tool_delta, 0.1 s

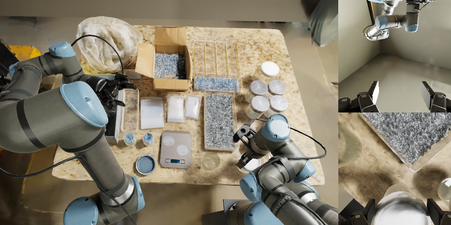R 337 925 251, 0 100 0, 72 0 69, 82. L -129 624 380, 84 -33 -43, 45 0 89, 70. Camera 1003, 1 89 45, 100 -1 0

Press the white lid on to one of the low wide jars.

R499500502500500500460 L500500500500500500499
